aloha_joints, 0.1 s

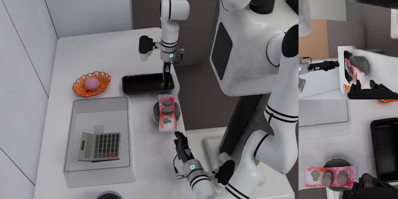R joints 54 100 -132 -107 -122 -99 270, 227 -98 130, 0 0 -100, -9 -100 0, 27. L joints -12 -112 48 35 114 107 46, 216 142 99, 13 -93 -33, 4 34 -94, 30. Camera 360 596 855, -6 -65 -76, -100 10 0
[-0.204, -1.956, 0.845, 0.604, 1.988, 1.869, 0.807, 0.48, 0.936, 1.750, -2.299, -1.875, -2.131, -1.722, 4.713, 0.44]

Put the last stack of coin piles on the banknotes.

[-0.204, -1.956, 0.845, 0.604, 1.988, 1.869, 0.807, 0.48, 0.974, 1.783, -2.294, -1.844, -2.130, -1.732, 4.733, 0.20]
